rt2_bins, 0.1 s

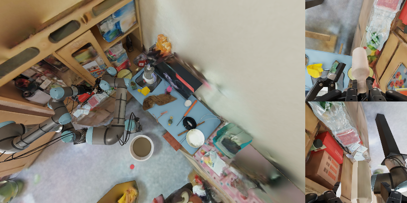R 368 -67 388, -13 73 -67, -98 -17 0, 71. L 364 -53 436, 38 -38 -84, 71 71 0, 18. Camera -124 -517 1425, 26 -5 -96, -19 -98 0

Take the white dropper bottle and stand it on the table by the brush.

0 128 128 128 128 128 128 167 128 128 128 128 128 128 255
